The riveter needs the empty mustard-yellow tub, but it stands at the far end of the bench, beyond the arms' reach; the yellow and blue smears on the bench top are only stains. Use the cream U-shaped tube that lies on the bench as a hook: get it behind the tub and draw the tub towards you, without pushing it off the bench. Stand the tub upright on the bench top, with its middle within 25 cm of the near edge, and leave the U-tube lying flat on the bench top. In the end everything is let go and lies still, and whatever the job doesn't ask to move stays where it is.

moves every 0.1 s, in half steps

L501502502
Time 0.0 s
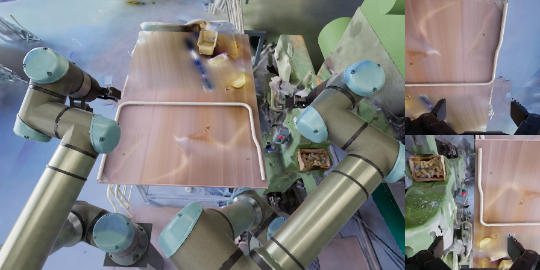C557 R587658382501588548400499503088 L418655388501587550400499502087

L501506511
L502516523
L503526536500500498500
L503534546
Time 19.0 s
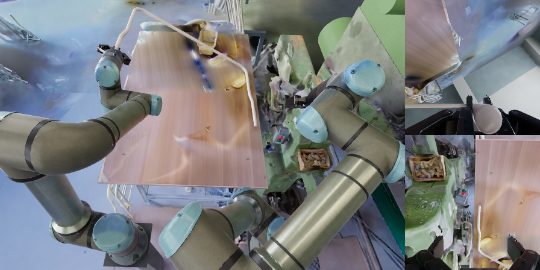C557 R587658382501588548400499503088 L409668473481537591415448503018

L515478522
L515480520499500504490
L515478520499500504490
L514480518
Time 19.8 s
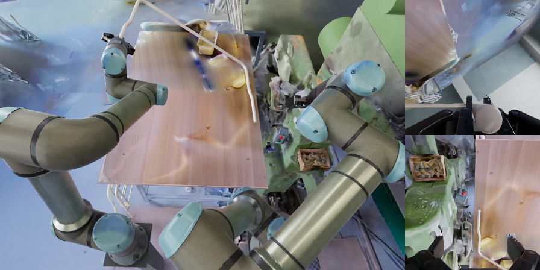C557 R587658382501588548400499503088 L413661479480536591417445504018

hold
hold
hold
L501500513
L502500525
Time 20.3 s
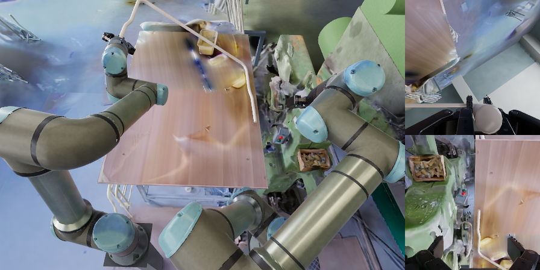C557 R587658382501588548400499503088 L414661481480536591417445503018

L501500535
L499500529
L497500526
L499500529500500502490
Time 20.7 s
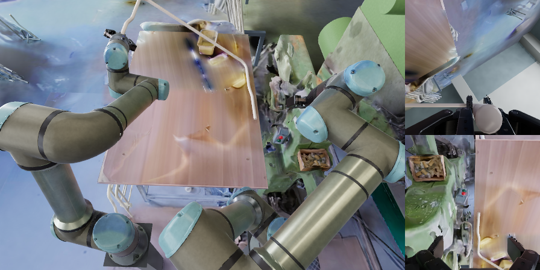C557 R587658382501588548400499503088 L414661486480536591417445504018

L498502532
L499502535
L498502532
L500500533
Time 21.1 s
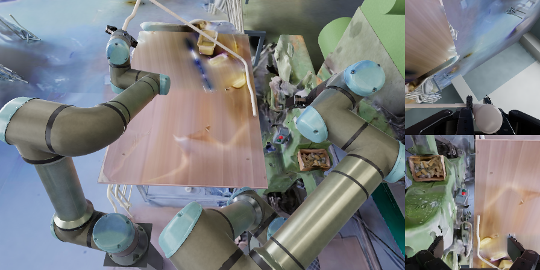C557 R587658382501588548400499503088 L414661492480536591417444504018

L498500531
L498500532
L498500532
L500500533
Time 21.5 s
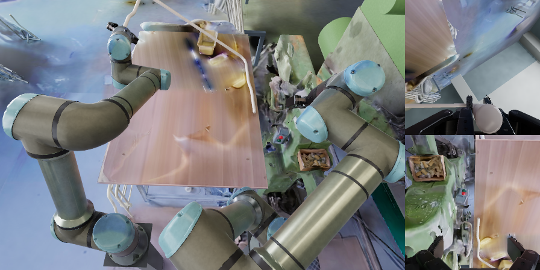C557 R587658382501588548400499503088 L414661498480536591417444504018

L500502533
L500502533
L497502534
L497500534
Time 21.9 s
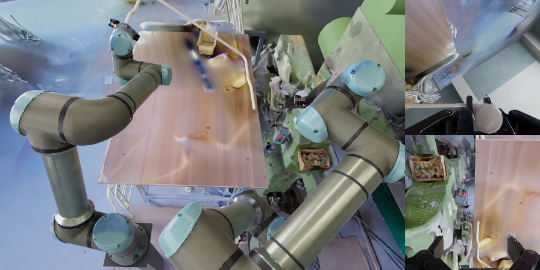C557 R587658382501588548400499503088 L415661504480536591417444504018

L499500529
L499500529
L499502529
L497502534
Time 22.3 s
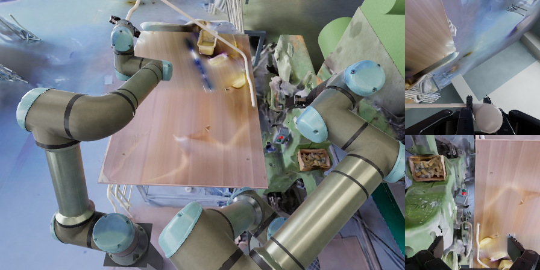C557 R587658382501588548400499503088 L415661509480536591417444504018

L500502533
L500500533
L500500533
L497502534
